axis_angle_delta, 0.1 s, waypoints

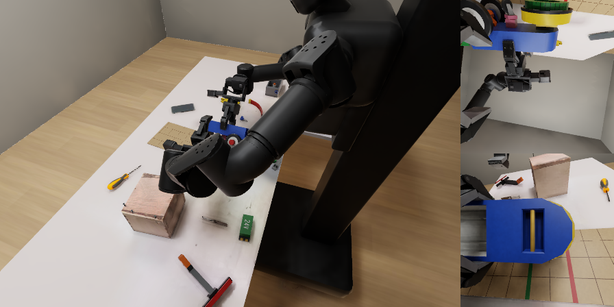R 319 -22 148, 0 65 -76, -13 -75 -65, 80. L 338 95 260, -4 -100 3, 13 2 99, 92. Camera 57 743 851, 21 -65 -73, -95 -31 0

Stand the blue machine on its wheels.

right position: 2.1 0.7 -0.7; rotation: -1.00 -0.05 0.06 13.1; gripper: 4.0
left position: 0.0 0.4 -0.8; rotation: 0.99 0.12 0.03 1.4; gripper: 9.1
